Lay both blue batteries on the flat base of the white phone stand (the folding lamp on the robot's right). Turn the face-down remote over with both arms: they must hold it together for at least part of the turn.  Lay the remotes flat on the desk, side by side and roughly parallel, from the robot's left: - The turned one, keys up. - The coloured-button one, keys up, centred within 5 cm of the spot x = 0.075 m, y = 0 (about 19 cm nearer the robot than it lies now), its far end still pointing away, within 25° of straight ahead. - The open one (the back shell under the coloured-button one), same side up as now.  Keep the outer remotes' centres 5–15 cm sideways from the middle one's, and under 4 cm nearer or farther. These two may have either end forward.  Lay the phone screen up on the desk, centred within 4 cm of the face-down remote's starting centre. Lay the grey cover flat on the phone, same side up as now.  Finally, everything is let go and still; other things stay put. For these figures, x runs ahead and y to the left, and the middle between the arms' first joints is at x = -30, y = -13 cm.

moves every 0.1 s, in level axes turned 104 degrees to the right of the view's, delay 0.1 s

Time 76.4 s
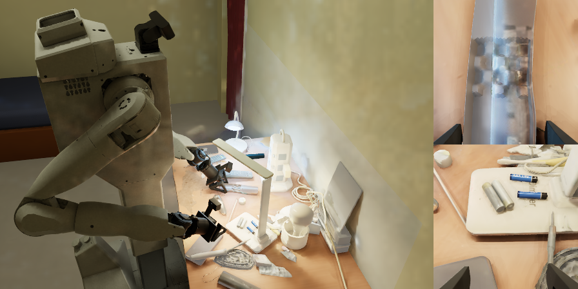C555 R607721440434558547558500581054e674667312 L527744427488578561599507511057e487694296

R495500501e486507496 L494474490501501499500
R493500501e483508496 L487467483502502499500
R490499502 L472471463503505499500
R488501501499499500500 L462479448503507498500
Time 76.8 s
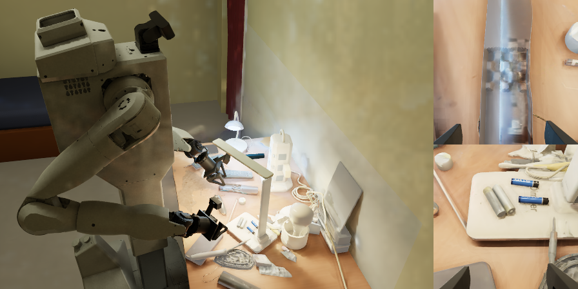C555 R605721440433557548558500581054e672670312 L525733424491577563600505509057e484691291

R473504502499492498500 L452482435503509497500e440425433
R459506504500487497500 L443478425504510497500e435404425
R443507506500481497518e506534548 L442478427504510498500e440399429
R465505506500488497518e498525532 L443480429503509499500e445398434
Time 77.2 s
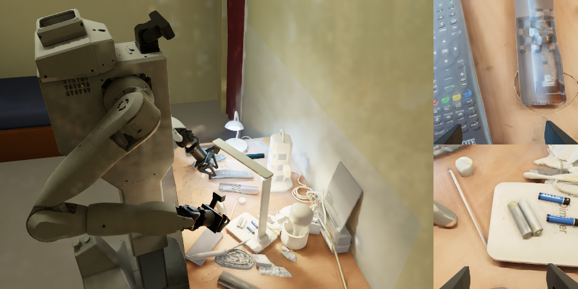C555 R592723440429560538547500588057e672675319 L516730411497575566600502503057e472678278

R459506507500487497510 L442481429503509499500e449393438
R473504504500491497500 L444482431503509500500e454393444
R460509501499485496500 L442483431502509500500e458390449
R475504508501491497500 L444484434502509500500e463392456
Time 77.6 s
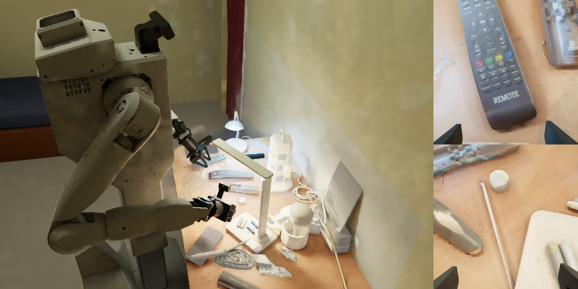C555 R578725440426563525532500595070e673684333 L506728399501574568600500499057e463661267

R457507505499485497500e496524552 L443486433501509501500e466389461
R471504506500490497500 L445486436501508501500e470393468
R465507503499488497500e493518542 L444487435501508501500e473391474
R470505506501490497500 L448488441501507501500e477399481
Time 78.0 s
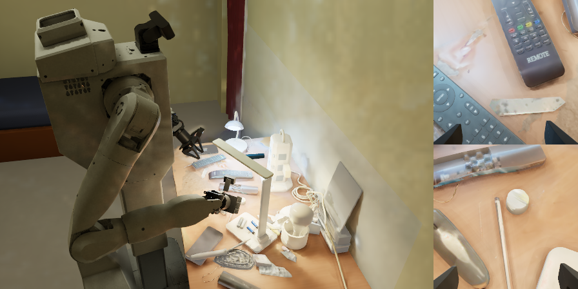C555 R565727441426566512516500599070e672691348 L495726387505572569600499494057e456641258

R458507509501486496500 L445488439501507502500e480398486
R470505505500490497500 L448489446500506502500e485410490
R462507504500484495500e487514559 L448489451501505502500e489418494
R453508504500478494500 L448488457501504503500e492427497
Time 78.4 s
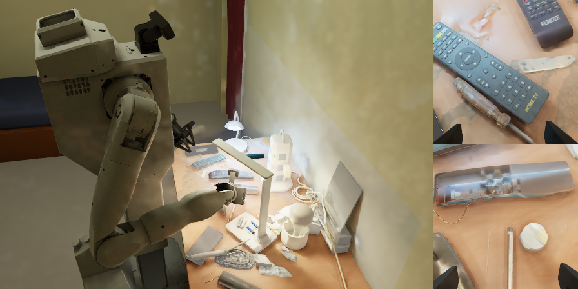C555 R552730441427569500500501600070e668697365 L486724374510571569599498488057e451621254

R454507500502470491500e480509593 L464494467499503503500e495449499
R457506496503464488500e476503603 L483501475498502501500e497471501
R460506491504457485500e469497611 L496503487
R465506491504458485500e465494606 L501501498
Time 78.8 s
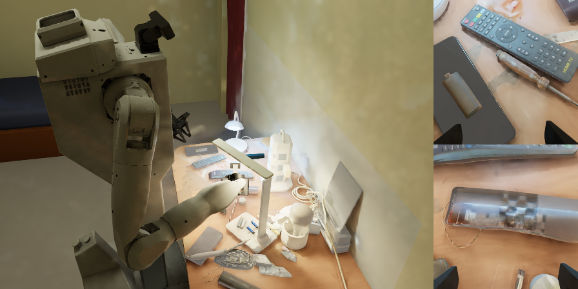C555 R540731438434573481475502597070e663700385 L473721365510571569599502485057e449605254

R471506493504461485500e464492596
R470506492505456483500e453488600
R468506490506450481500e439483604
R465507490508446480500e428478605
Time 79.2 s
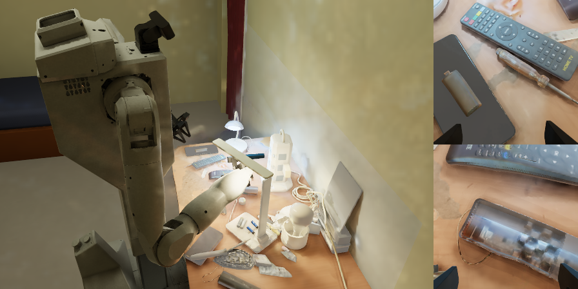C555 R532733434449578465448504585070e656700404 L473722364510571569599501485057e449604254

R463507489511441479500e417472607
R462508494520439480500e415466605
R461508499528437482500e413460603
R460509504537435484500e414455600
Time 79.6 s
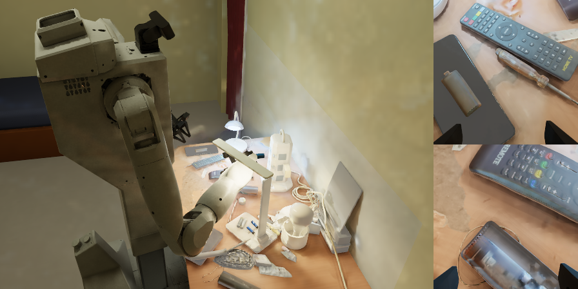C555 R524734429466583456426505567070e645698418 L474722364510571569599501485057e449604254

R459509509544433487500e415452595
R458509513550432489500e415449590
R457510516555431491500e416447584
R456509519559430493500e418446577
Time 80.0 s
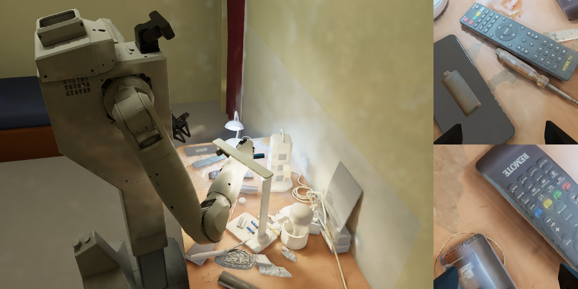C555 R517735426483592464409499541070e634693431 L474722364510571569599501485057e449604254

R454508520561430495500e420446569
R457506521558435497500e427449561
R461504522553441498500e435453552
R468502521544453498500e447460542
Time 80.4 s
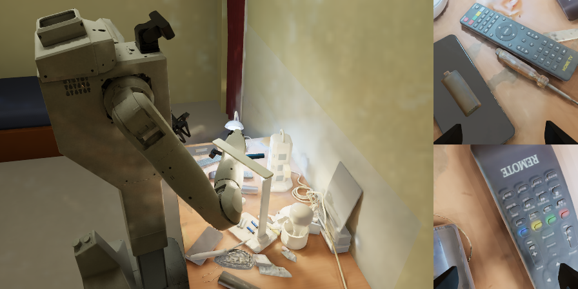C555 R510738426493599488400494504070e622686442 L474722364510571569599501485057e449604254

R475499520534464498500e459468532
R481496517523476499500e471476522
R486494512513488500500e483485513
R490492507504497502500
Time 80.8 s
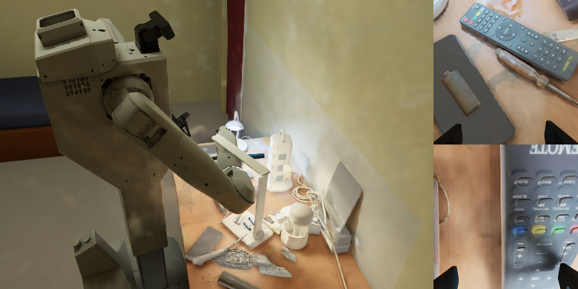C555 R505740430496598517405502468070e612679451 L474722364510571569599501485057e449604254

R495495504
R499499501
hold
hold
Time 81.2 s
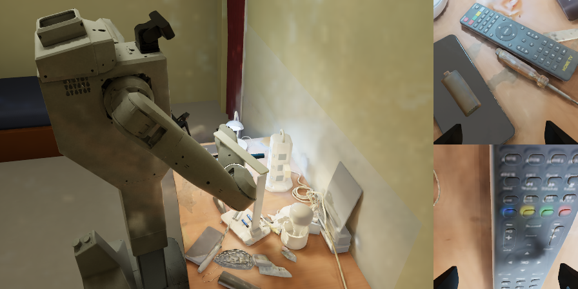C555 R503738431494598519406501467070e610678452 L474722364510571569599501485057e449604254

hold
Re502510490
Re505520479
R501501498e507525472
R504507491e507527468
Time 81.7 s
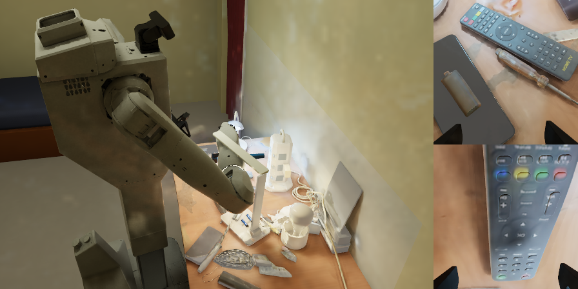C555 R501736434492597521406499467070e611681448 L474722364510571569599501485057e449604254

R503505494e506528465
R501500503e506527462
R502500503e505527460
R502501502e504526458
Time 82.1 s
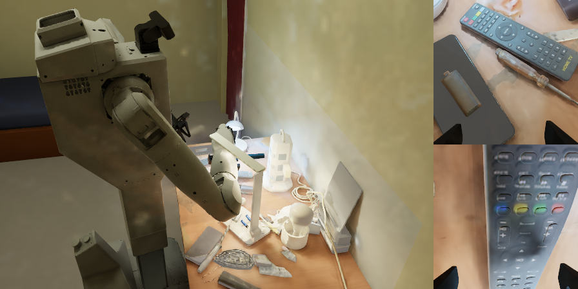C555 R502737431493598520406500466070e613689438 L474722364510571569599501485057e449604254

R502501502e502522462
R504503500
R504502503
R502499507
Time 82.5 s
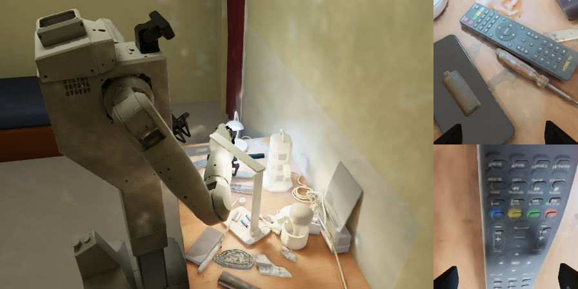C555 R502738429493598518406500466070e614694429 L474722364510571569599501485057e449604254

R500498507
R500499503
hold
hold
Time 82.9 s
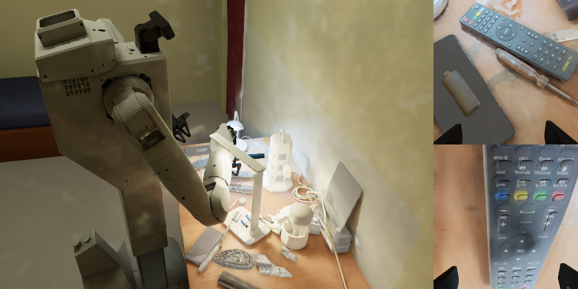C555 R502737432493598520406500467070e614695428 L474722364510571569599501485057e449604254

hold
hold
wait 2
R498502498500502500500
R497504494
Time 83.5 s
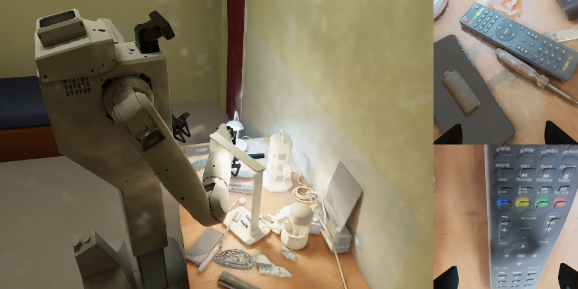C555 R502737431493598520406500466070e614696427 L474722364510571569599501485057e449604254

R497508490500503500500
R497511490500503500500e496498503
R498511491499502499500e496496508
R499509497
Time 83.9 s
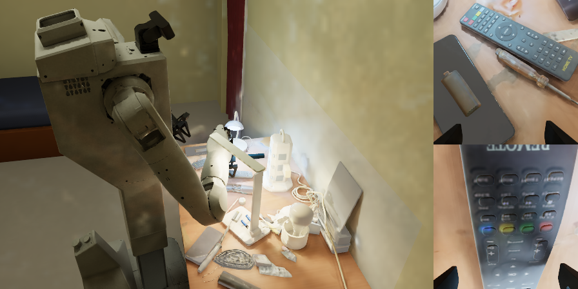C555 R502741427495598520405501469070e613696425 L474722364510571569599501485057e449604254

R497504505
R499506503
R500508500e501496508
R500505500e500494511
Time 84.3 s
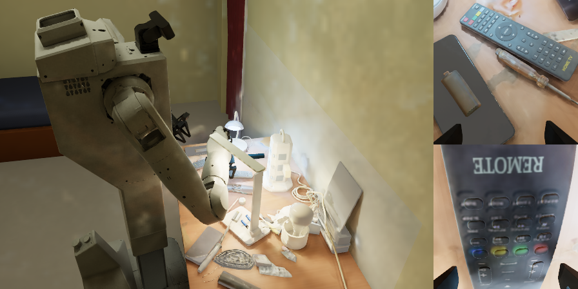C555 R501743426495598520405501470070e612696426 L474722364510571569599501485057e449604254

R501505502
R500504505
R500504503500501501467
R501503501500501500467
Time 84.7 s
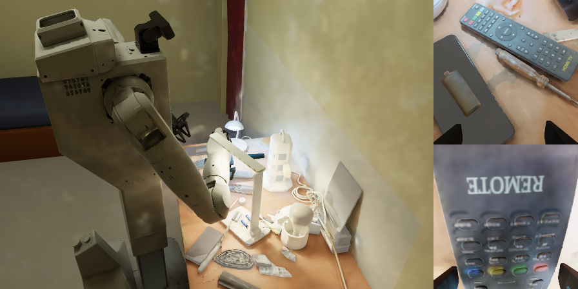C555 R501745426494598519405501469064e612695428 L474722364510571569599501485057e449604254

R501501501500501500481e500497505
R500501502500501500486e500497505
R501502502500500500486
R501501502500500500486
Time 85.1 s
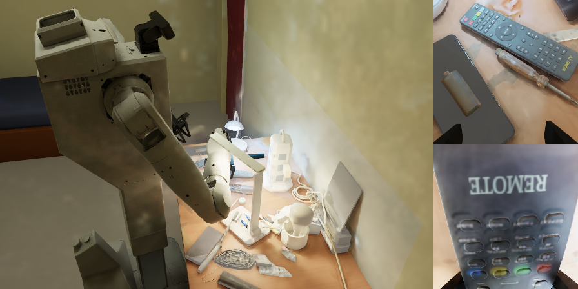C555 R501745426494598520405501470052e612694429 L474722364510571569599501485057e449604254

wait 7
R500496499
R500492499500499500490
R501489494500492500490
R500487490500485501490e502490518
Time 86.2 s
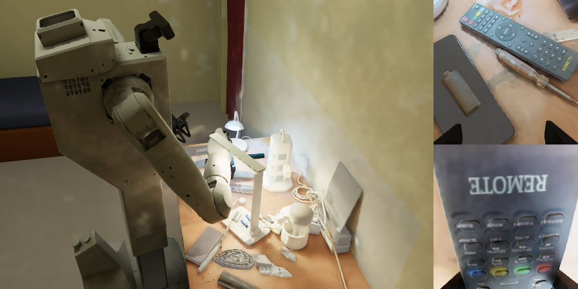C555 R502745426495598520405501469052e612694430 L474722364510571569599501485057e449604254

R498489486500479501490e502487522
R497491489501476502490
R498493489501476502490
R499494486500476501490
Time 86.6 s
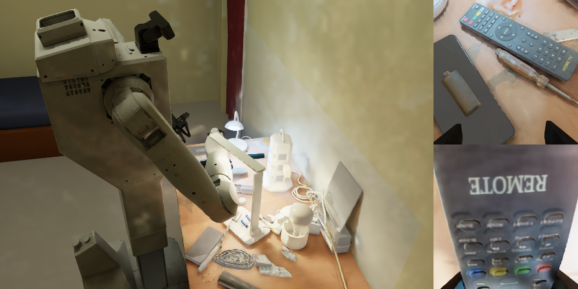C555 R502744420490598517416501445052e614690436 L474722364510571569599501485057e449604254

R499496485500477501490
R498496487500479501490e498488516
R496499491500486501490e496491512
R494501496501493501490
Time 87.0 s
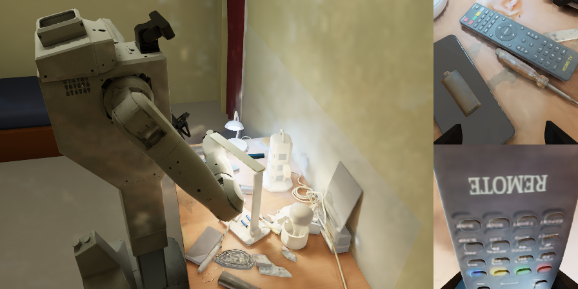C555 R503745413485598512440500420052e615687441 L474722364510571569599501485057e449604254

R493501498501498502490
R495502497
R496501497
R497500497
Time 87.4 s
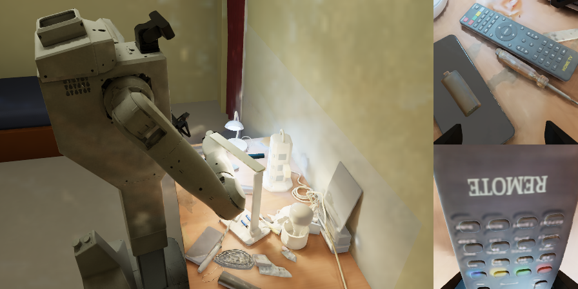C555 R502745413484598512443501418052e614686443 L474722364510571569599501485057e449604254

R498500498
R498499498
R498499498
R498499499
R498499499
R498499499
hold
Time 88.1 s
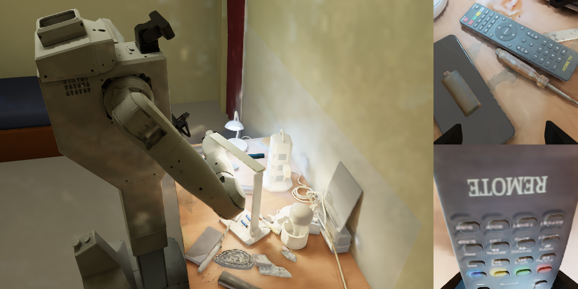C555 R502745413483598512444501417052e614686443 L474722364510571569599501485057e449604254

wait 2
R499500498
R499501497
R498501497
R498501497
R499501498499500500514
R500501499500500499512
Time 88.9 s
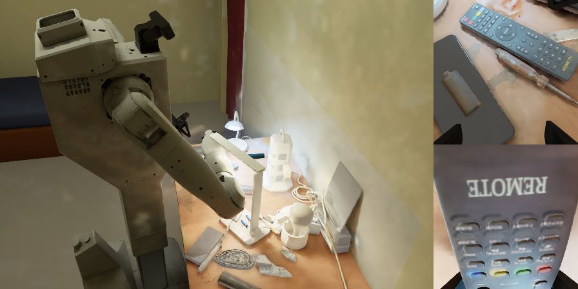C555 R501745412483598512444501417053e613686442 L474722364510571569599501485057e449604254

R501501500500500499509
hold
hold
hold
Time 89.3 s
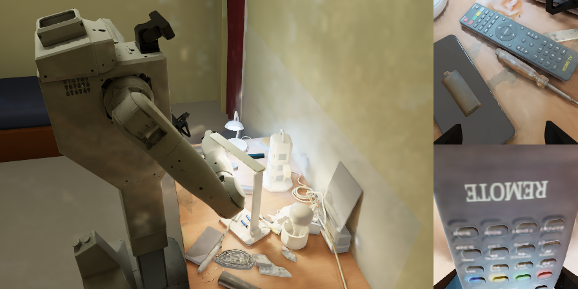C555 R501746412483598512444501417062e613686442 L474722364510571569599501485057e449604254

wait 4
R501493500
R501486501
R507482511500507501500
R513482521501514502500
R525491537502523501500
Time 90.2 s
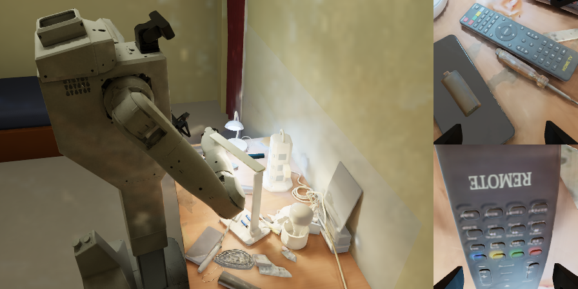C555 R502740413483598513439500421062e614686443 L474722364510571569599501485057e449604254

R532500544502528501500
R536506543501529500500e534496506
R535507542500529500500e530494507
R530504541500530500500
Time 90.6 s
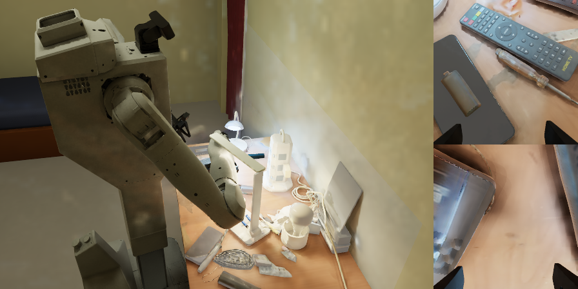C555 R511738429487597521416500446062e624685444 L474722364510571569599501485057e449604254

R527502542501530500500
R521505529500522499500
R516505519500515499500
R510505506499507499500e505495505
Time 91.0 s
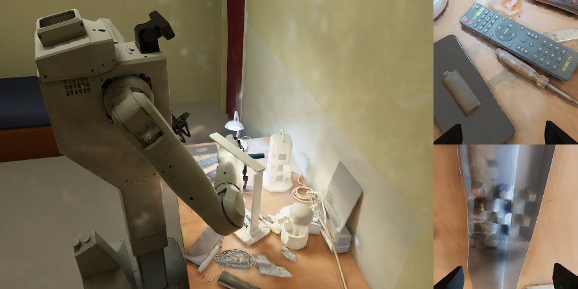C555 R522738447496597525401500485062e632684445 L474722364510571569599501485057e449604254

R504503501e502495506
hold
R498497505
R498498504
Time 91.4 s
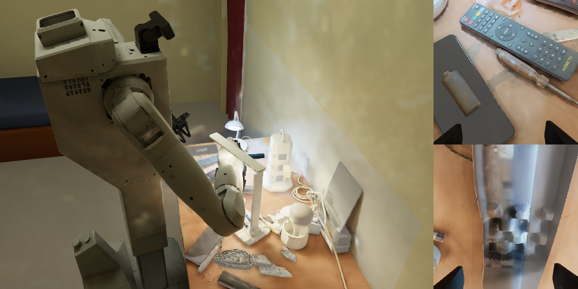C555 R525741445499597523401502488062e633683446 L474722364510571569599501485057e449604254

R499500502
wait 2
R499503499
R498506497501501500500
R498509495
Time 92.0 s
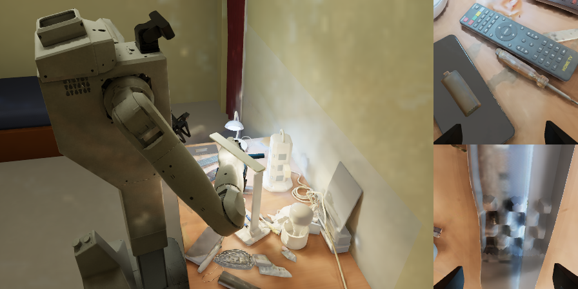C555 R524741446498597524401501489062e633683446 L474722364510571569599501485057e449604254

R499510495500501500500
R498509494e496497505
R498508494e496495507
R500506496
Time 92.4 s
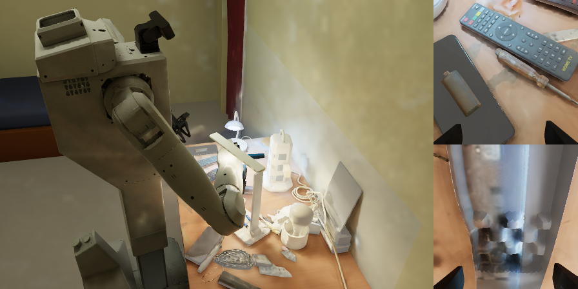C555 R524745445499597525400501491062e632683446 L474722364510571569599501485057e449604254

R497501502
R498504501
R499505499
R500502499499500500471e498497504
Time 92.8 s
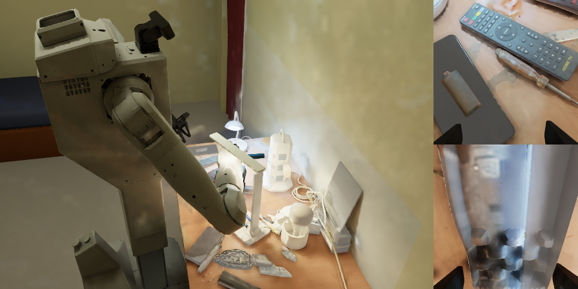C555 R524746445499597525400501491062e632683447 L474722364510571569599501485057e449604254

R500501498499500500471e499496505
R499500499500500500484
R500499500500500500488
R501500498500500500488
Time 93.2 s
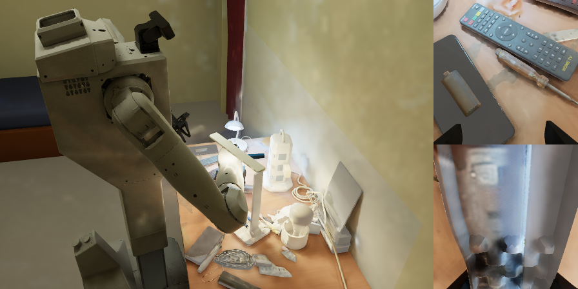C555 R523746445498597524400500491046e631682447 L474722364510571569599501485057e449604254

R501500498500500500488
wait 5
Re502509489
Re504518477
R500502498e504523469
R501506490e502524466
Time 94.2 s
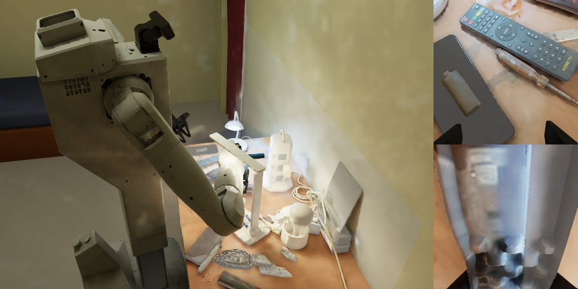C555 R523745448498597526400500493046e633685444 L474722364510571569599501485057e449604254

R501504494e502525462
R500499504e501524461
R503500504e501524458
R503501502e500520464
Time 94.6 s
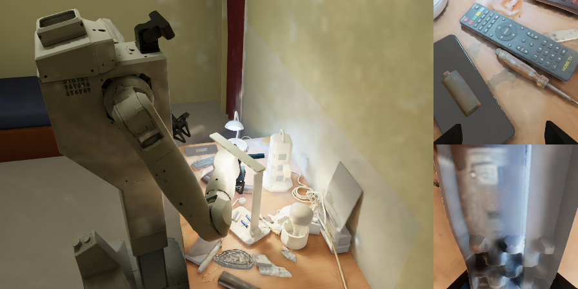C555 R523746444497597524400500491046e633692433 L474722364510571569599501485057e449604254

R503501501
R504502502
R503499507
R501499506
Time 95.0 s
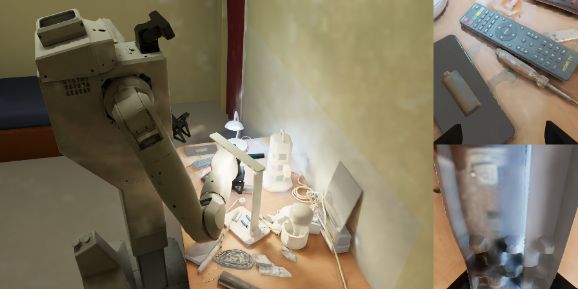C555 R523747444498597524400500491046e633696427 L474722364510571569599501485057e449604254

R501500503
hold
hold
R500499502
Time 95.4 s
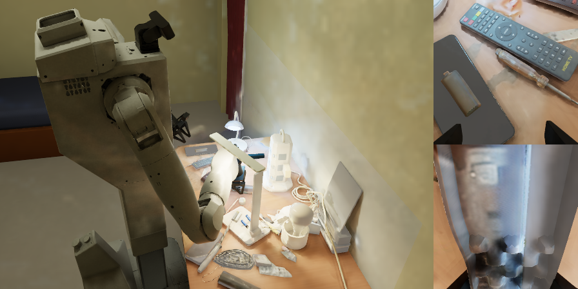C555 R523747444498597524400500491046e633696425 L474722364510571569599501485057e449604254

R500499502
hold
hold
R500496499
R499491499500499500490
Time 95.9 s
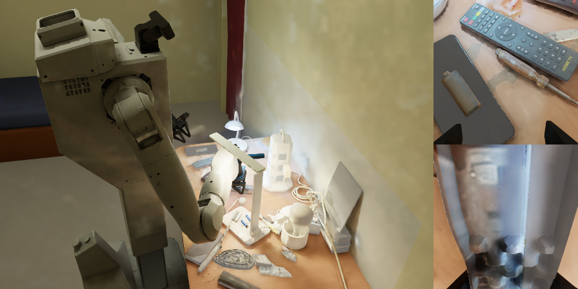C555 R523746445498597524400500492046e633697425 L474722364510571569599501485057e449604254

R495489495500492500490
R491488492500486500490
R489493488499480500490e499489521
R486495487500477501490e499487524
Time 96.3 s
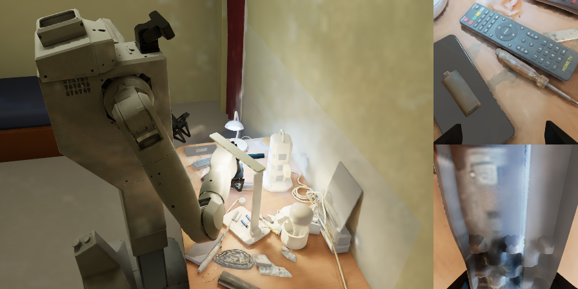C555 R521744441496597523403501477046e633696427 L474722364510571569599501485057e449604254

R488496492501476501490
R487495493501476501490
R487497490500476501490
R487497487500476500490
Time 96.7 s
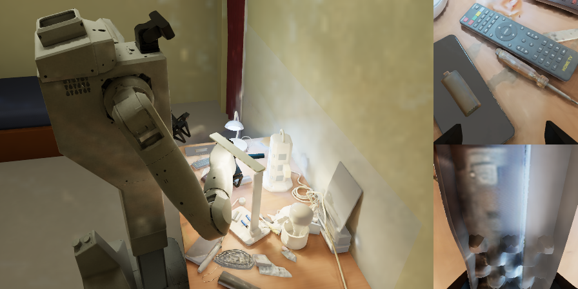C555 R516743435487597520417501445046e632692434 L474722364510571569599501485057e449604254

R488498489500478500490
R487499490500480501490
R491503494501487501490e492488518
R495507497501494500490e493489516
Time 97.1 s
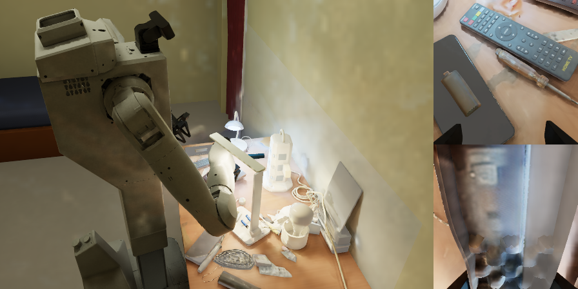C555 R511744428481597514438499422046e629689438 L474722364510571569599501485057e449604254

R497506503
R496503505
R498502501500500500514
R500501500500500500511e499496506
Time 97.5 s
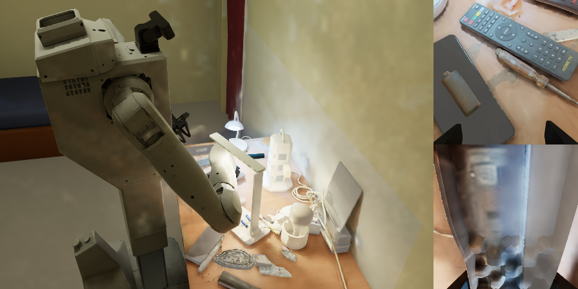C555 R510746429482597514441501419046e628687442 L474722364510571569599501485057e449604254

R500500500500500500508e499496506
hold
hold
hold
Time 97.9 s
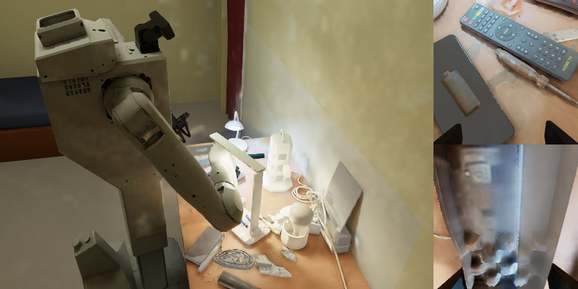C555 R510746428482597515441501419055e627686443 L474722364510571569599501485057e449604254

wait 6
R501494500499500501500
R501488500
R503482500495504506500
R505479500492508511500
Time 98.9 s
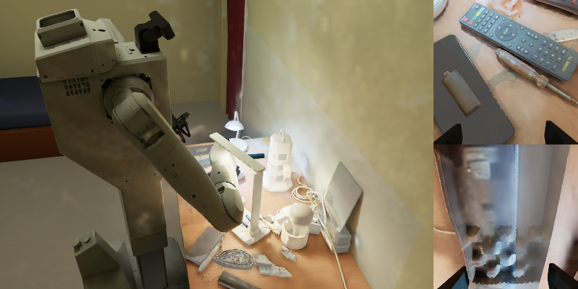C555 R510743428479597512440497420055e629685444 L474722364510571569599501485057e449604254

R512485500487513514500e540494502
R520495498483515515500e550494497
R527501500481518512500
R530501505481520509500
